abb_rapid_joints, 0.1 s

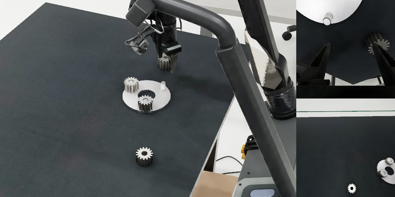R joints 3 85 -66 42 -6 -45, 291 -2 72, -1 -7 -100, 73 -68 4, 70. Camera -55 1006 841, 28 -71 -65, -93 -37 0
MoveAbsJ [3.2,85.5,-65.6,42.4,-5.7,-44.5], vmax, fine, tool0;
g_MoveTo 70.3;

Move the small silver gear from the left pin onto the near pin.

MoveAbsJ [11.1,77.7,-49.9,24.3,-1.6,-34.3], vmax, fine, tool0;
g_MoveTo 71.5;
